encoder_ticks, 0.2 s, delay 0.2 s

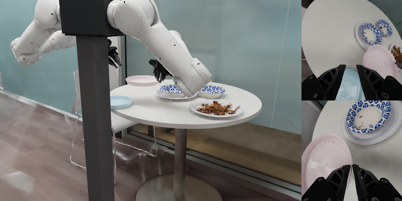R joints -76 -47 62 -125 119 45 -65, 399 -71 139, 42 44 -79, 13 -90 -43, 3. L joints 95 -37 -93 -132 -129 50 63, 387 185 194, 50 -35 -79, -5 -92 38, 21. Camera -779 -720 444, 82 49 -30, 51 -86 0
1187,1510,2750,626,3401,2555,1314,3,3130,1630,991,549,577,2614,2762,21

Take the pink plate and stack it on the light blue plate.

1284,1493,2669,657,3434,2551,1301,0,3043,1717,1077,580,467,2566,2771,21
